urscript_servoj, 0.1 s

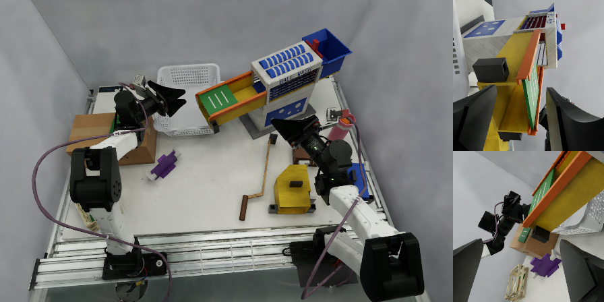R joints 5 59 26 44 -26 65, 324 -175 283, 85 50 17, 38 -36 -85, 83. L joints -3 112 71 41 47 -81, 499 129 236, 64 -76 0, -12 -11 99, 53. Camera -141 10 932, 51 -3 -86, -7 -100 -1
servoj([0.0801, 1.0277, 0.4476, 0.7692, -0.4507, 1.1367]) # right
rq_move(3) # right
servoj([-0.0601, 1.9549, 1.2403, 0.7100, 0.8180, -1.4108]) # left
rq_move(92) # left

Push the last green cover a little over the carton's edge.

rq_move(0) # right
servoj([-0.0272, 1.9961, 1.3772, 0.4494, 0.7372, -1.1997]) # left
rq_move(88) # left
